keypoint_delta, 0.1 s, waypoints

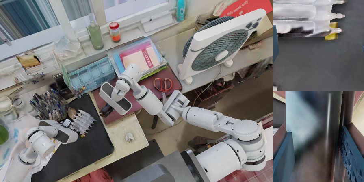R -136 1045 360, -26 96 6, 74 25 -62, 29. L -328 1087 251, 18 95 26, 88 -4 -47, 58. Camera 1217, 0 92 40, 100 0 0

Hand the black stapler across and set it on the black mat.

R500500500509502492492496506 L577451527525484517526483537
